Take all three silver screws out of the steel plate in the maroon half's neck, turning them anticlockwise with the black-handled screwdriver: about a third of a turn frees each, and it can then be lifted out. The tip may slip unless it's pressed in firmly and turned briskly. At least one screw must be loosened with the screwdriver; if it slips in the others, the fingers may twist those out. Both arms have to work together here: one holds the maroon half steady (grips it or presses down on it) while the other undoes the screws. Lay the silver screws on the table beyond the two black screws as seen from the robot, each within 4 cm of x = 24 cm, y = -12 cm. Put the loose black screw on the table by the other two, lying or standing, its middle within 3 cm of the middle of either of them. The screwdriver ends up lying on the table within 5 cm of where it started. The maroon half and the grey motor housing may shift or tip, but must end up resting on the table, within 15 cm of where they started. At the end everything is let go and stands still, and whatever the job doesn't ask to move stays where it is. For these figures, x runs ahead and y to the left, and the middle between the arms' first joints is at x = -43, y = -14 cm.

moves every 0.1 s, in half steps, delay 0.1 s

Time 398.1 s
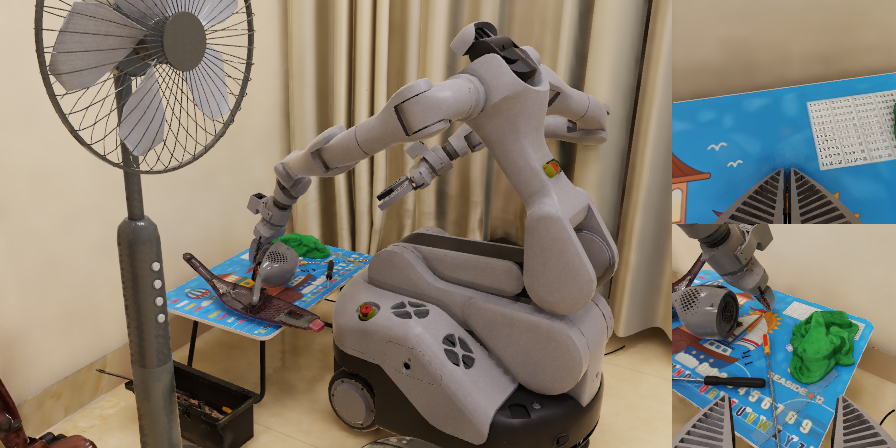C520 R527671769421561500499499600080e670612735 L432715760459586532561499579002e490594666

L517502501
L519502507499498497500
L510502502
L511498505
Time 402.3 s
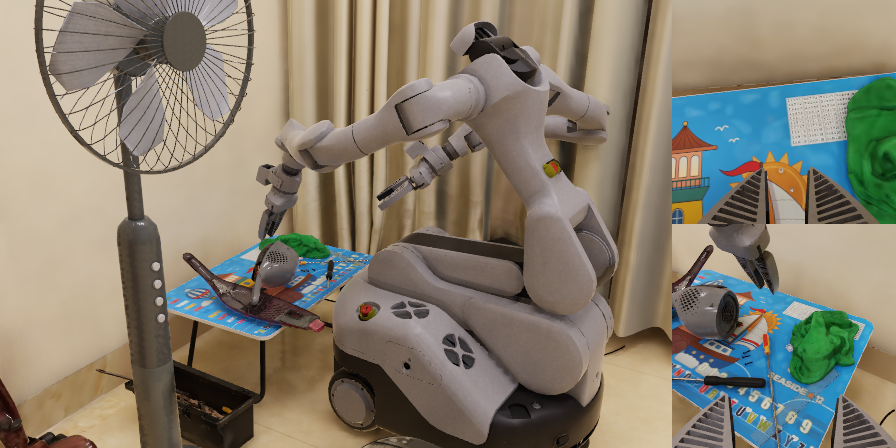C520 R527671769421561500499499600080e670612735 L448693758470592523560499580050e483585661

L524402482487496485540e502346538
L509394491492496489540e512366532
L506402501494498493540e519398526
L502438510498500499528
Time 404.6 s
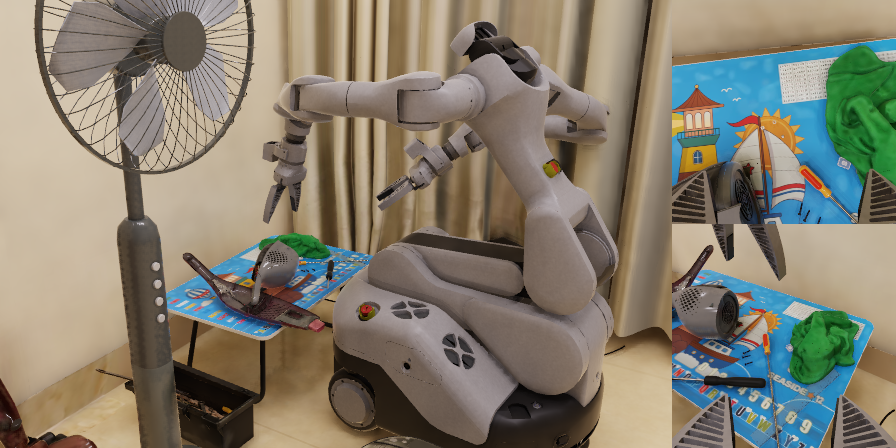C520 R527671769421561500499499600080e670612735 L454676754479597515558500581119e484562667

done
